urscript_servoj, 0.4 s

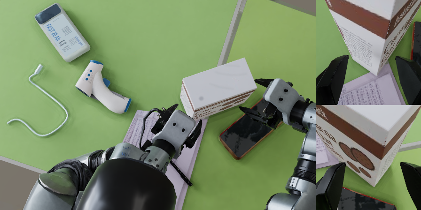R joints -58 -48 24 43 22 -2 83, 343 -141 116, 14 80 -58, 98 -18 -2, 64. L joints -28 8 -43 -38 -60 57 80, 251 -25 106, 82 -20 -54, -24 -97 0, 57. Camera 118 -6 966, 15 6 -99, 36 -93 0
servoj([-1.0142, -0.8293, 0.4142, 0.7545, 0.3825, -0.0286, 1.4549]) # right
rq_move(55) # right
servoj([-0.4913, 0.1342, -0.7442, -0.6569, -1.0488, 0.9984, 1.3934]) # left
rq_move(77) # left

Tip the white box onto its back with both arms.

servoj([-0.9402, -0.8082, 0.4316, 0.5719, 0.3788, 0.0673, 1.3262]) # right
rq_move(95) # right
servoj([-0.5715, 0.0740, -0.7286, -0.5138, -0.9960, 0.9755, 1.3127]) # left
rq_move(127) # left
